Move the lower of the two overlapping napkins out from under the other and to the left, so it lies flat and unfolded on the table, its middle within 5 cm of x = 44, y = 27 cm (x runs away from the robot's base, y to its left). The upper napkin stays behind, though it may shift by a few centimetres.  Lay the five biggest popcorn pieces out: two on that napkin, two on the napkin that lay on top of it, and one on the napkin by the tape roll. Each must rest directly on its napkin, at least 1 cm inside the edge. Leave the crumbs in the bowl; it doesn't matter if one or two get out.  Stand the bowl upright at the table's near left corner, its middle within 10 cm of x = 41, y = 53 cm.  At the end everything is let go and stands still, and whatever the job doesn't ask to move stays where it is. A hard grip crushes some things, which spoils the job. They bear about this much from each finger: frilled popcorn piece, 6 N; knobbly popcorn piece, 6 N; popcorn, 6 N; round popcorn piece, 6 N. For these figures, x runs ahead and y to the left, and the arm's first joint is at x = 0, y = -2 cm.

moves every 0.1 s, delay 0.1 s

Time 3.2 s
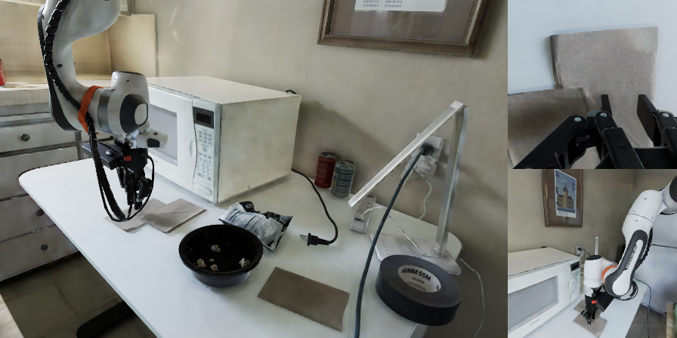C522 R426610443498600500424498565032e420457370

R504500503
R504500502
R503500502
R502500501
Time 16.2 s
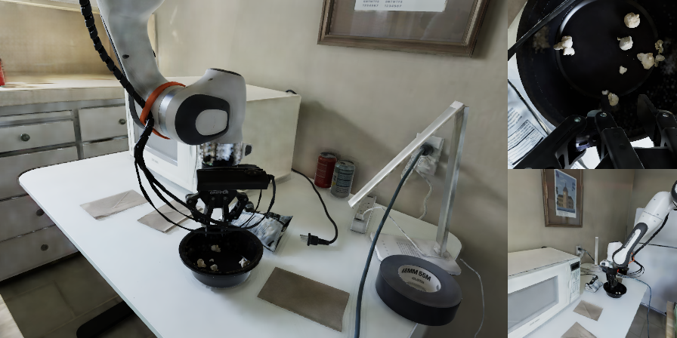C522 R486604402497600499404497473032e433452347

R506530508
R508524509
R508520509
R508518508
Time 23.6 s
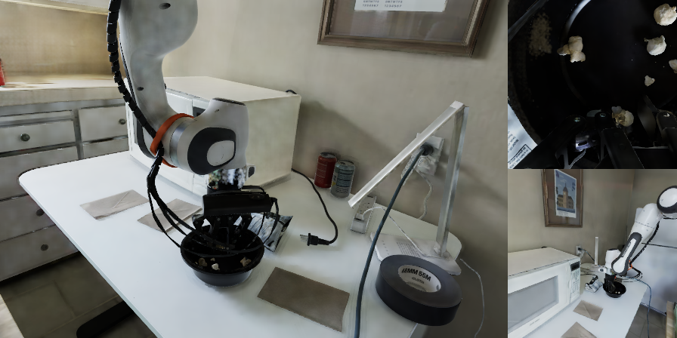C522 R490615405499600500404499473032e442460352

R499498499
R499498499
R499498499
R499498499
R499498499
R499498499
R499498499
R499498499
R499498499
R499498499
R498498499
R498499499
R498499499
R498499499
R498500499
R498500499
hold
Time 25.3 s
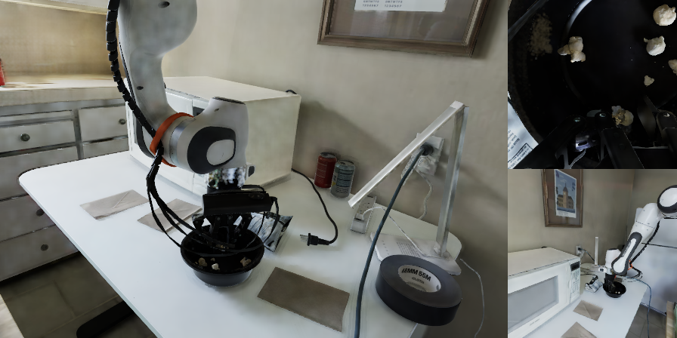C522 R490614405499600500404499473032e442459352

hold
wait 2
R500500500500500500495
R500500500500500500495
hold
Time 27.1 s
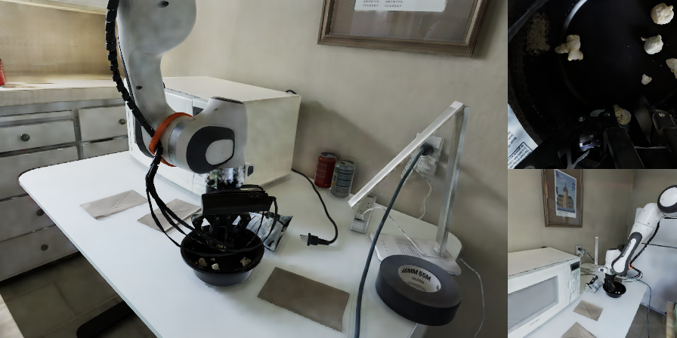C522 R489614406499600500404499472027e441459352

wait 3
R500500501
R500501502
R500501502
R500501502
R500501502
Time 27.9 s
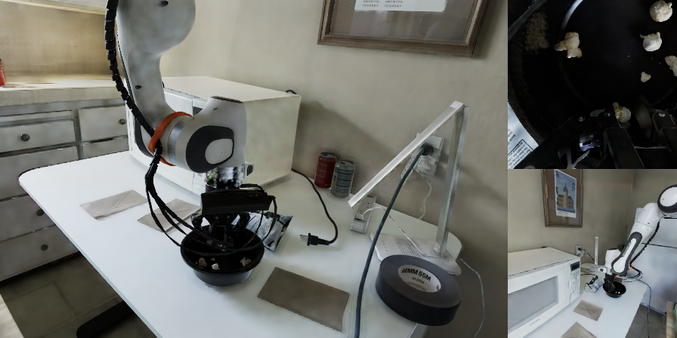C522 R489614406499600500404499473027e441459352

hold
R501501501499500500495
R501501501499500500495
hold
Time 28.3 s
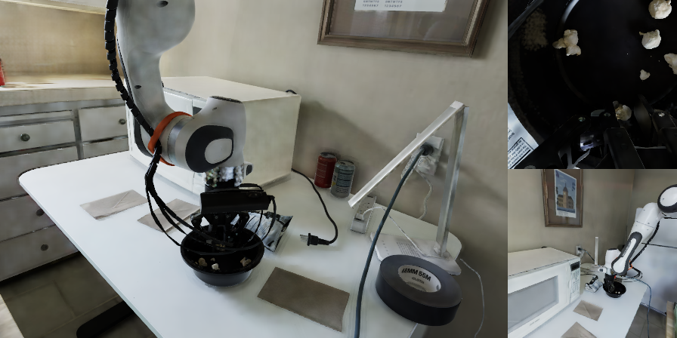C522 R488614406499600500404499473022e441459352

R502501500
R503501499
R504501499
R503500500
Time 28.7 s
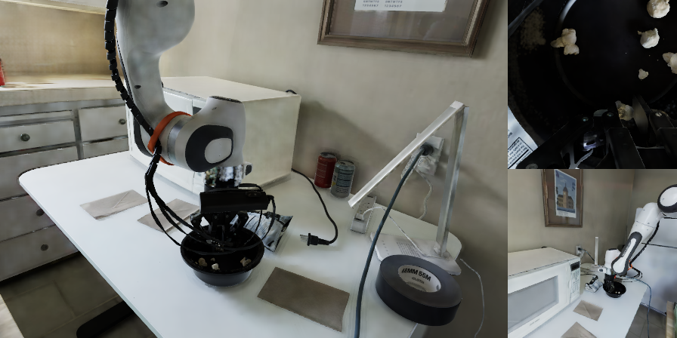C522 R488614406499600499404499473022e441459352

R502501501
hold
hold
hold
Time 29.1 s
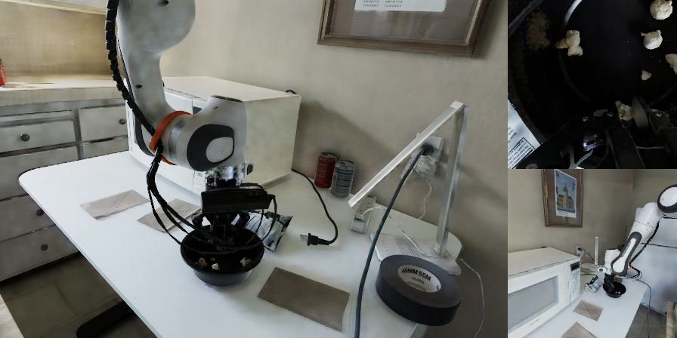C522 R489614406499600499404499473022e441459352

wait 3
R500500499
R500498498
R501494497
R501491496
R501483494
R501475493
R500461493
R497451494
R495443494
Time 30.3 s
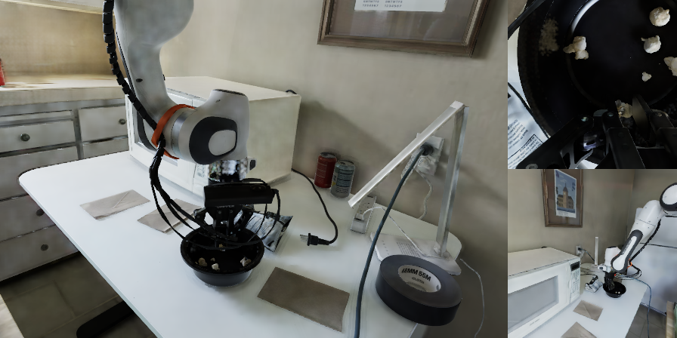C522 R491609406500600498404499473022e439457350

R492440493
R490456492
R489472492
R488487492
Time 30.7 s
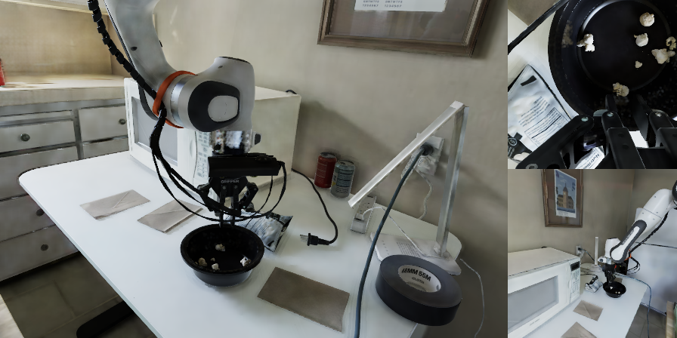C522 R492595406501600498404500474022e431450346

R488496493502499502500
R490498494502499502500
R491497495502499502500
R494496496
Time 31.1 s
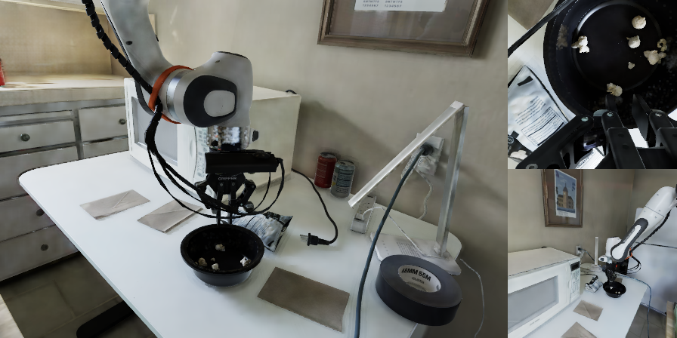C522 R490594404499600498404499473022e429449345

R496495498
R498496500
R499498501
hold
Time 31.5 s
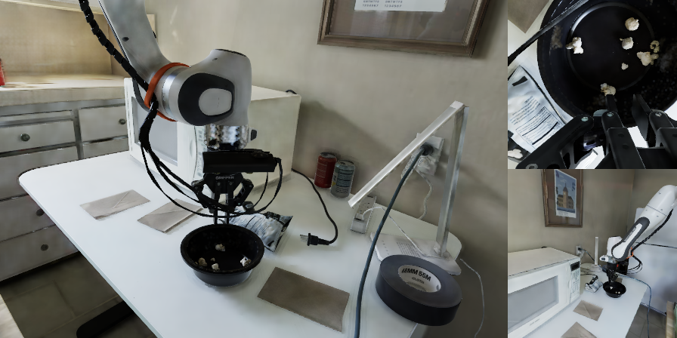C522 R489593404499600499404498473022e427448344

R501501501
R502502502
R502502502
R502502501
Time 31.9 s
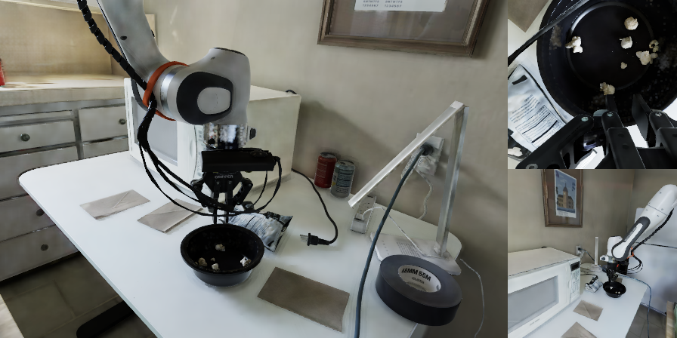C522 R489592404499600499404499472022e427448344

R502502501
R501502501
R501502501
R501502501
R501502501
R501502501
R501502501
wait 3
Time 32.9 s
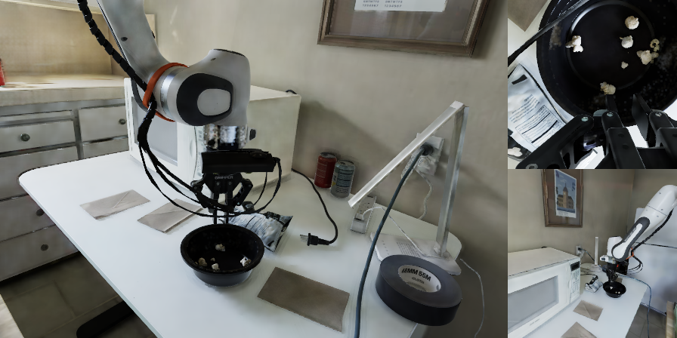C522 R489593404499600499404499473022e427448344

R502499500
R502499500
hold
hold
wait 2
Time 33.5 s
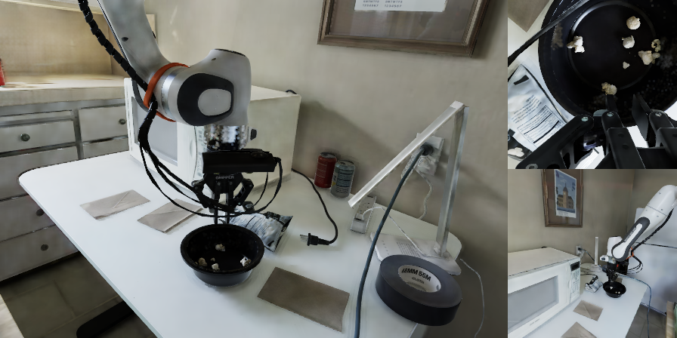C522 R490593404499600499404499473022e428448344

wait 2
R501509500500500500505
R503517499500500500505
R504528499
R505536500
R505539501
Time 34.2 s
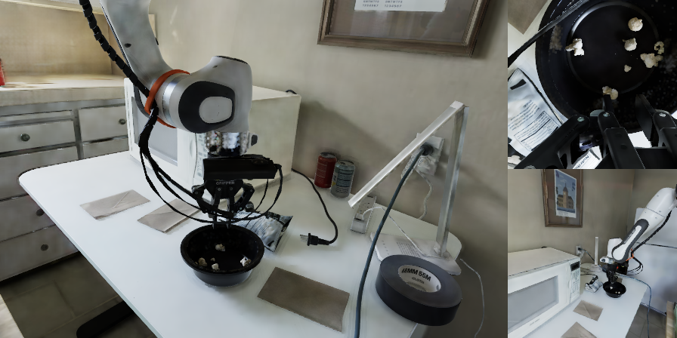C522 R490598403498600500404498473027e431451345

R504539502
R503527503
R503522504
R503518504
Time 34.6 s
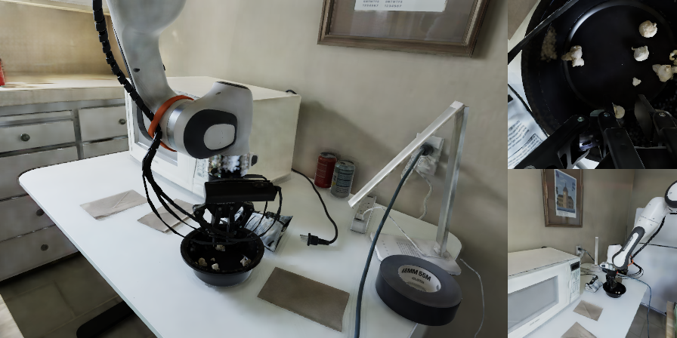C522 R490608403497600500404498472027e438455348

R503515504
R502514503
R501511502
R501509502
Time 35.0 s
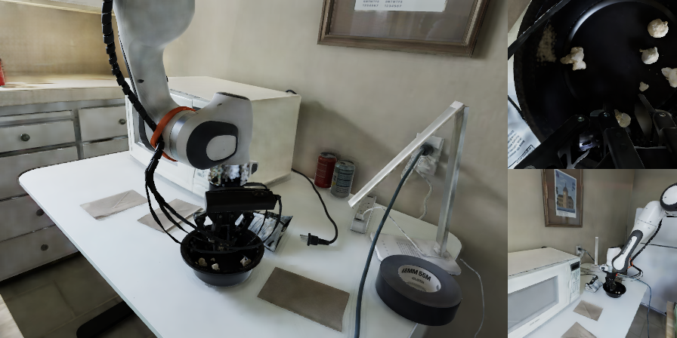C522 R491613403498600500404498472027e441458350

R501506502
R501505502
R501503503
R500502504
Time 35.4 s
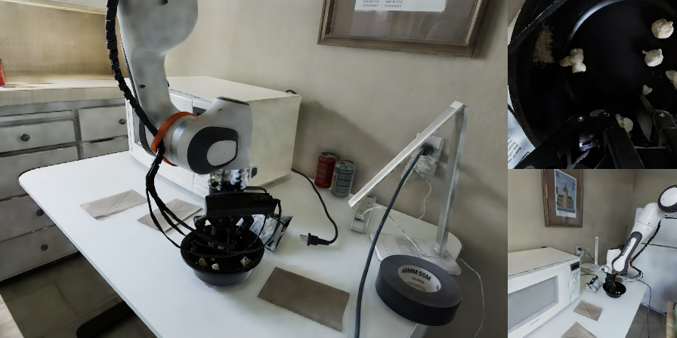C522 R491614403498600500404498472027e442459350

R499501505
R498501506
R497501507
R497501507
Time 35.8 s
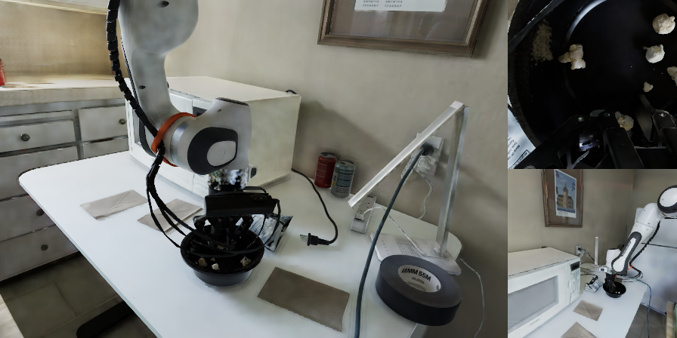C522 R490615404498600500404498472027e442459351

R497501506
R497501504
R497500502
R497500501
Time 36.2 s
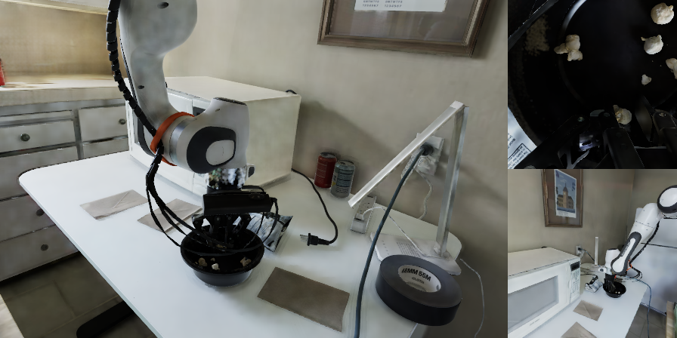C522 R489615406498600500404498472027e442460352

R497500501
R498500500
hold
hold
hold
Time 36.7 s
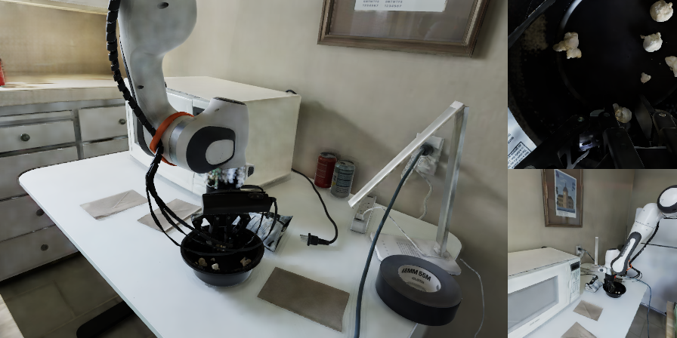C522 R489615406498600500404498472027e442460352

R498500500
R497500500
R497500499
R498500498
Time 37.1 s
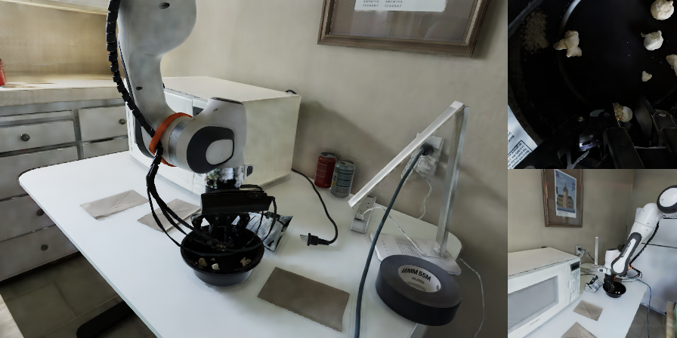C522 R489615406499600499404499473027e442460352

R499499498
R499499498
R499499498
R498499498
R497498498
R496498497
R495499497
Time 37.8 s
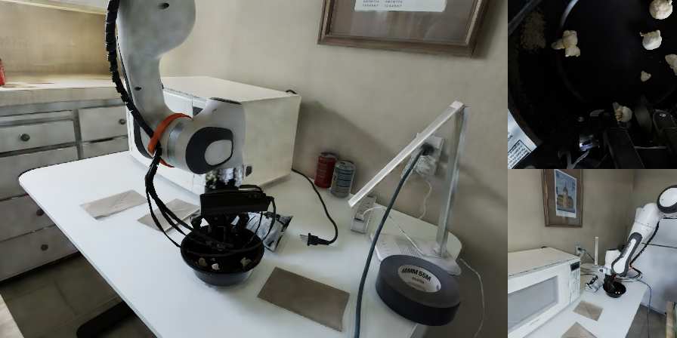C522 R488615406499600500404499473027e441460352

R496499498
R497499498
R497499499500499501495
R498499499500499501495
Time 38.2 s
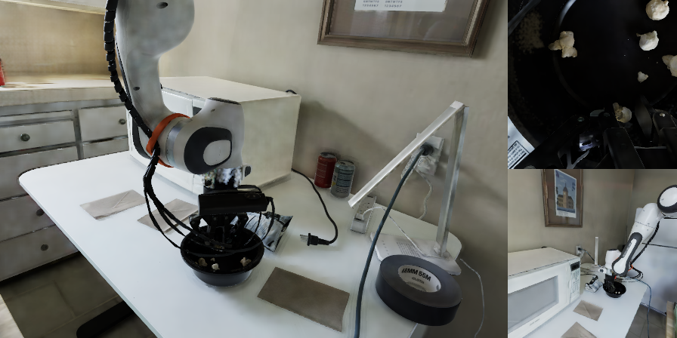C522 R488615406499600500404499473026e441459352

R498499499
hold
hold
hold
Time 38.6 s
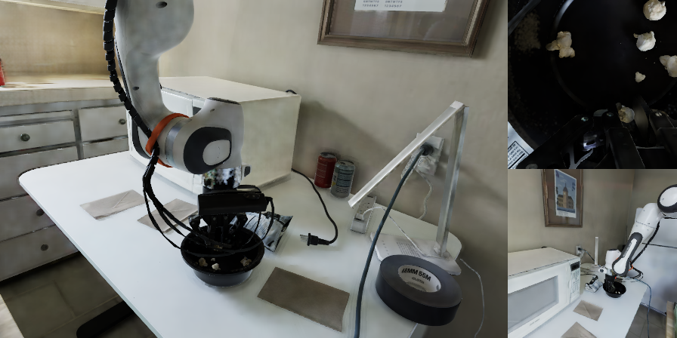C522 R488615406499600500404499473022e441459352

hold
hold
hold
hold
hold
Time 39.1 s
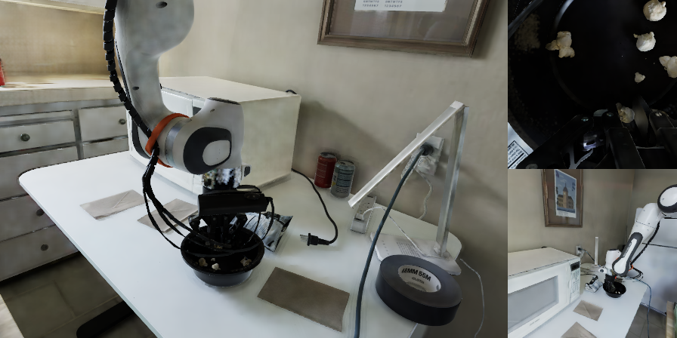C522 R488615406499600500404499472022e441459352

hold
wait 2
R500497499
R500495498
R501490497
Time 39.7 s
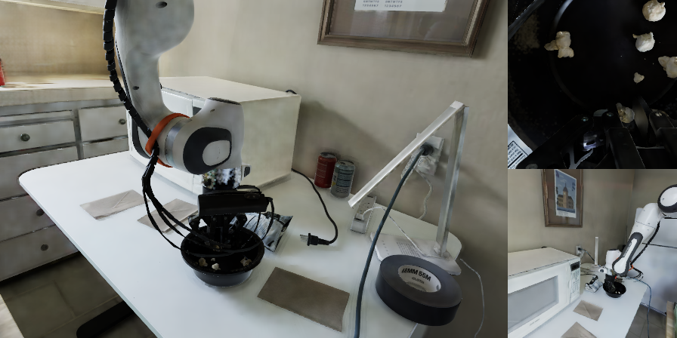C522 R487615405498600500404498472022e441459351

R502486497
R502479496
R502473495
R502463495
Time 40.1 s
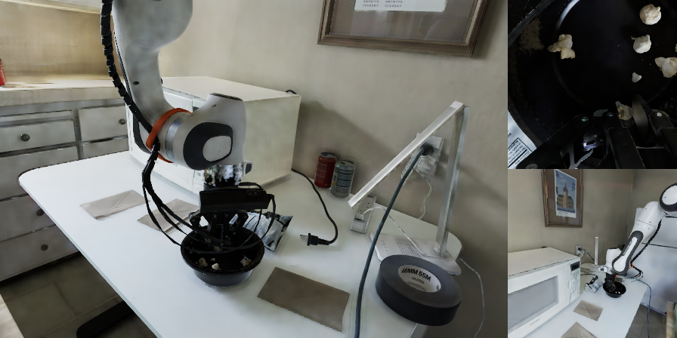C522 R488611405498600500404498472022e439457349

R502456495
R501450495
R500446496
R499460496
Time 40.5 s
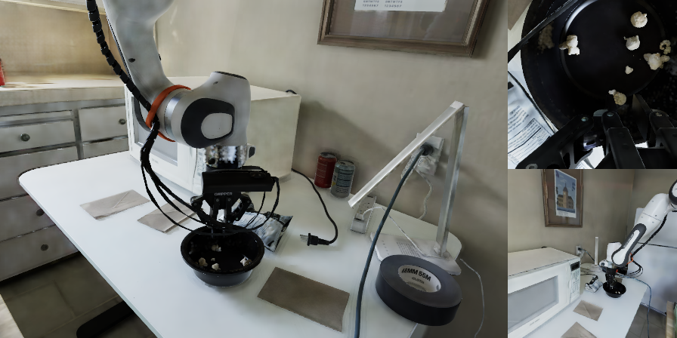C522 R489599404497600500404497472022e433451346

R499475497
R498489497
R499498498
hold
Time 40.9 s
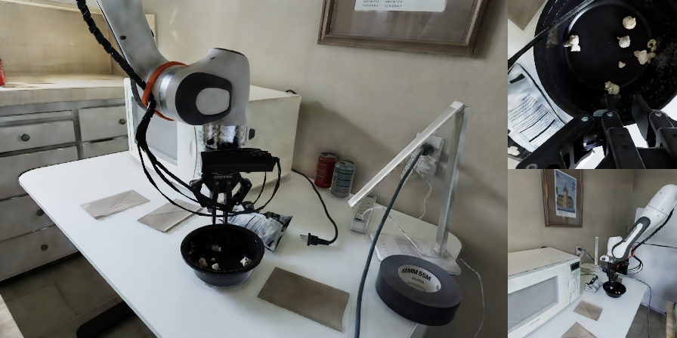C522 R488593403498600499404498472022e427448343

hold
R502498501
R502498502
R502498502
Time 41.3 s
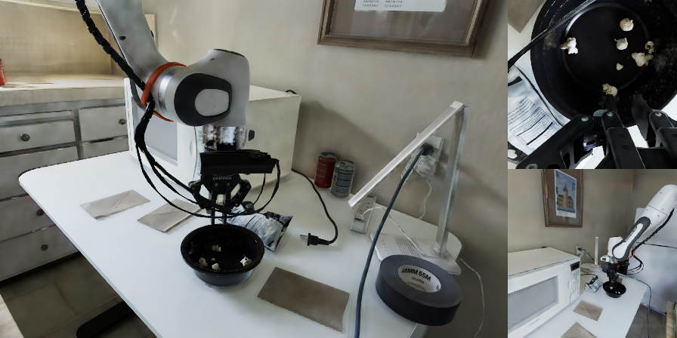C522 R488593403498600499404498472022e427448343

R502499502
R502499502
R502499502
R501500502
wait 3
